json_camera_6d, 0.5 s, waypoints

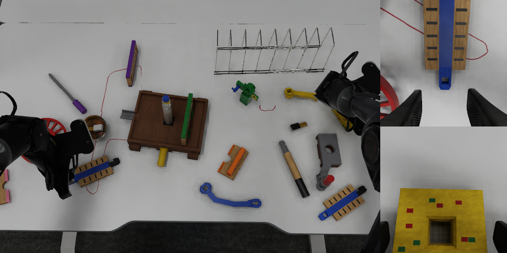R 416 -47 916, 57 12 81, 38 84 -39, 100. L -283 102 823, 1 42 91, 42 82 -38, 42. Camera 853, -1 -42 -91
{"right": {"position": [0.416, -0.047, 0.916], "rotation": [0.728, -0.533, -0.431, 0.381, 0.837, -0.392], "gripper": 0.100}, "left": {"position": [-0.283, 0.102, 0.823], "rotation": [0.907, -0.386, 0.169, 0.421, 0.822, -0.385], "gripper": 0.042}}

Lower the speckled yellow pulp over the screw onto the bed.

{"right": {"position": [0.416, -0.047, 0.916], "rotation": [0.719, -0.544, -0.432, 0.395, 0.832, -0.390], "gripper": 0.059}, "left": {"position": [-0.282, 0.103, 0.822], "rotation": [0.909, -0.381, 0.171, 0.418, 0.824, -0.382], "gripper": 0.042}}
